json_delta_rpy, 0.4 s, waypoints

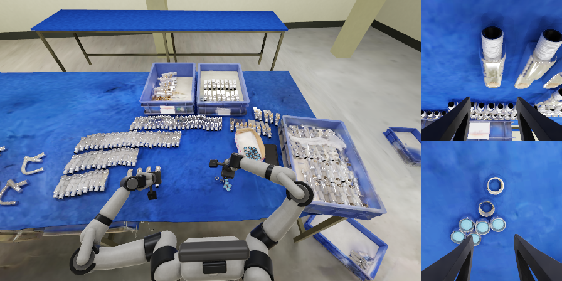R 432 -100 84, 6 15 -99, 98 -21 3, 41. L 430 308 79, 54 6 -84, -11 99 -1, 45. Camera -69 18 1013, 63 -3 -77, -4 -100 2

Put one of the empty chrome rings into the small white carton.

{"right": {"position": {"x": -6.2, "y": 7.0, "z": -10.5}, "rotation": {"roll": 0.1, "pitch": 1.9, "yaw": -1.9}, "grip": 0.48}, "left": {"position": {"x": 0.3, "y": 0.2, "z": 0.1}, "grip": 0.51}}
